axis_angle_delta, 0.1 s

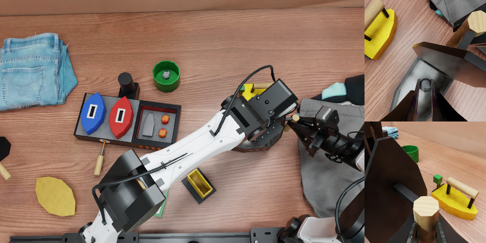R 295 -269 134, 64 73 -23, 75 -66 1, 17. L 290 -187 147, 28 -41 -87, -81 -59 2, 20. Camera 25 31 893, 34 -1 -94, -3 -100 0

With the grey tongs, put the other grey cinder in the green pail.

right position: 0.0 0.0 0.0; rotation: -0.26 -0.87 0.42 0.1; gripper: 0.0
left position: -0.1 0.2 2.3; rotation: -0.81 -0.59 0.00 2.6; gripper: 1.4
